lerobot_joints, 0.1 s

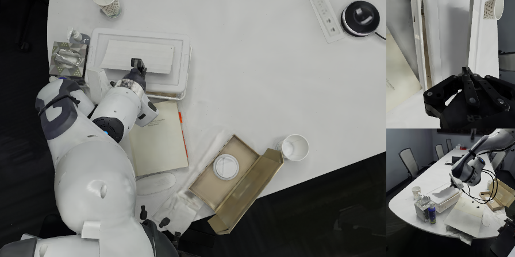R joints -11 51 32 -114 43 211 34, 687 128 189, 62 11 -78, 77 12 63, 4. Camera 464 -94 1011, 11 3 -99, 26 -96 0
{"j1.pos": -11.1, "j2.pos": 51.1, "j3.pos": 32.2, "j4.pos": -113.9, "j5.pos": 42.8, "j6.pos": 210.5, "j7.pos": 33.9, "grip.pos": 4}

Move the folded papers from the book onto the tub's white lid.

{"j1.pos": -10.8, "j2.pos": 54.4, "j3.pos": 30.9, "j4.pos": -113.9, "j5.pos": 37.3, "j6.pos": 212.3, "j7.pos": 37.6, "grip.pos": 0}
